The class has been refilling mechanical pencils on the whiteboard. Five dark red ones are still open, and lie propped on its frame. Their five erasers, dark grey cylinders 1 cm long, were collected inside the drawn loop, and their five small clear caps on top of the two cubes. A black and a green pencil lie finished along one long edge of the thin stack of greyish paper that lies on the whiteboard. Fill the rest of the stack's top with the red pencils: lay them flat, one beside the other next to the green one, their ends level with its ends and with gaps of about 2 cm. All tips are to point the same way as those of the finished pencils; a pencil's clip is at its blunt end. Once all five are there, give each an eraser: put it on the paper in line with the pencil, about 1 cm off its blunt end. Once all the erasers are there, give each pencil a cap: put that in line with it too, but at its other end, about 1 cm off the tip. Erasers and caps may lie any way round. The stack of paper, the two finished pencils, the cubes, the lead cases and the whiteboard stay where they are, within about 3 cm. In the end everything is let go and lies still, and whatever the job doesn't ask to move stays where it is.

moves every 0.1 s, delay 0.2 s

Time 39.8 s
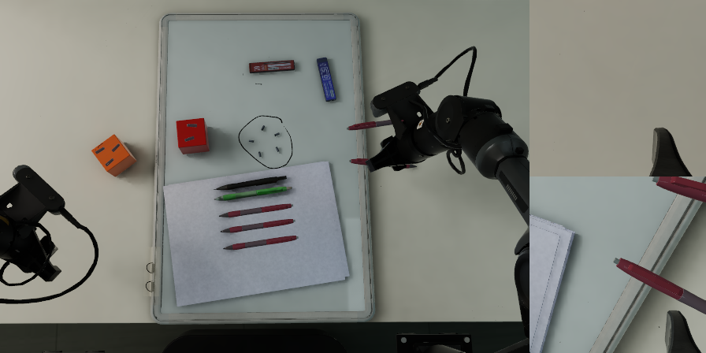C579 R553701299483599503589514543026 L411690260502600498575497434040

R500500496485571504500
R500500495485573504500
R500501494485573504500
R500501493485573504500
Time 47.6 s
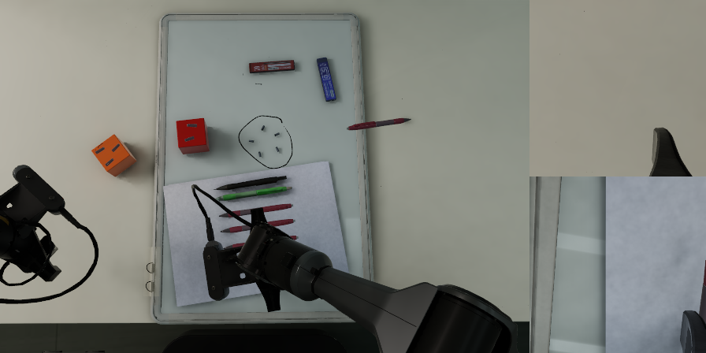C579 R499709254502600500482500598009 L411690260502600498575497434040

R499507502
R499504502
R499502502
R499500502
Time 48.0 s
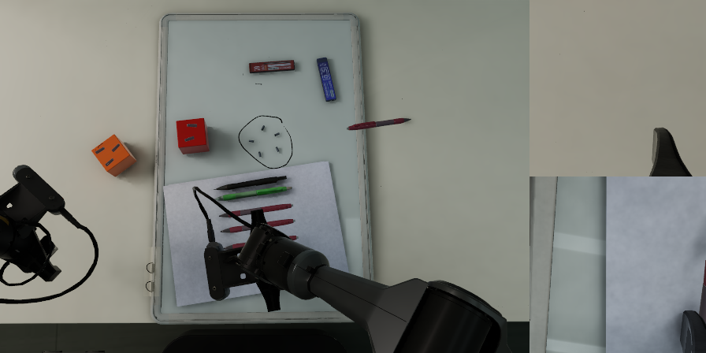C579 R499712253502600500482500598009 L411690260502600498575497434040

R499500502
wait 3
R499498501500502500514
R500497501500501500513
R500486501500502500510
R500475501
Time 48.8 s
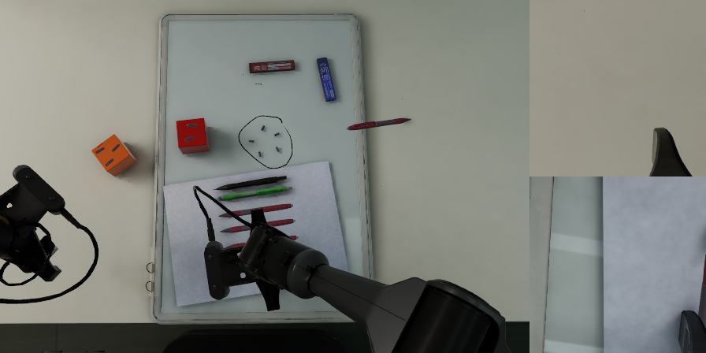C579 R499712254501600500482500598015 L411690260502600498575497434040

R505469509500510502500
R511466518500518503500
R518473526499524503507
R522480530499526503507
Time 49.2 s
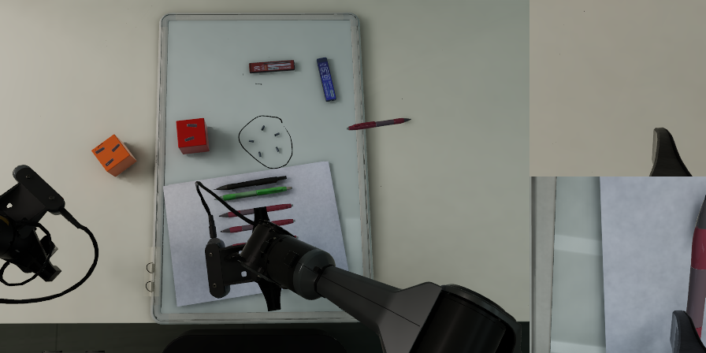C579 R500707255501600500488500599020 L411690260502600498575497434040

R525487532499526503500
R526490532499526503500
R527493530498525503500
R527495530498525503500
